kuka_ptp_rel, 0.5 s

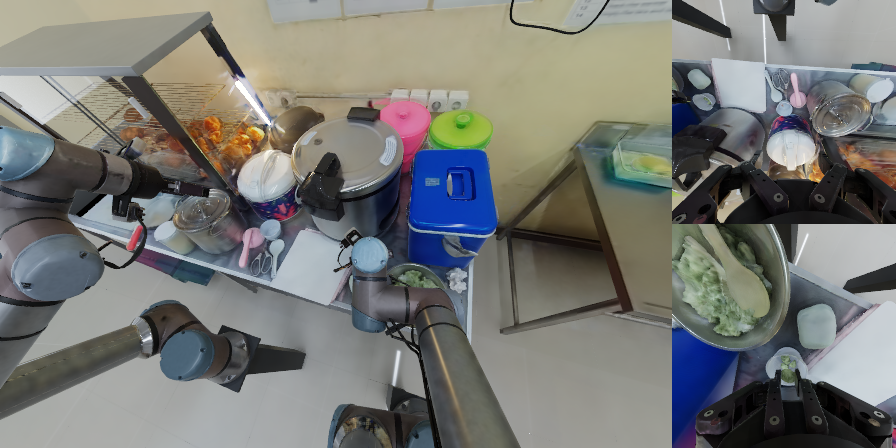R joints 101 -94 136 -154 -90 -12, 419 -94 125, 37 7 -93, -38 92 -8, 24. L joints 73 -127 112 -103 -81 -16, 372 378 432, 50 2 -87, -3 100 0, 88. Camera 122 -164 847, 47 27 -84, 29 -95 -14

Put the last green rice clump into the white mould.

R: PTP_REL {A1 -0.81, A2 4.89, A3 -1.05, A4 -1.70, A5 1.20, A6 -0.43}
R: GRIP(24.0)
